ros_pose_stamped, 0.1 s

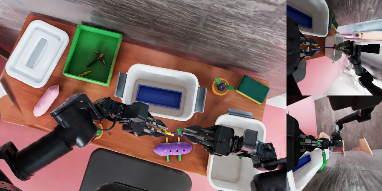R 270 -89 226, -1 99 -11, 99 0 -12, 6. L 262 -14 146, -5 -87 -48, -99 -1 13, 12. Camera 203 27 1049, 17 5 -99, 27 -96 0
right_pose: {position: {x: 0.2704, y: -0.0886, z: 0.2257}, orientation: {x: -0.554, y: -0.499, z: -0.439, w: 0.500}}
right_gripper: {position: 0.0058}
left_pose: {position: {x: 0.2617, y: -0.0145, z: 0.1458}, orientation: {x: 0.635, y: -0.582, z: 0.321, w: 0.395}}
left_gripper: {position: 0.0121}

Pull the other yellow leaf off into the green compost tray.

right_pose: {position: {x: 0.2705, y: -0.0887, z: 0.2255}, orientation: {x: -0.554, y: -0.500, z: -0.440, w: 0.500}}
right_gripper: {position: 0.0000}
left_pose: {position: {x: 0.2604, y: -0.0141, z: 0.1474}, orientation: {x: 0.634, y: -0.584, z: 0.320, w: 0.394}}
left_gripper: {position: 0.0000}
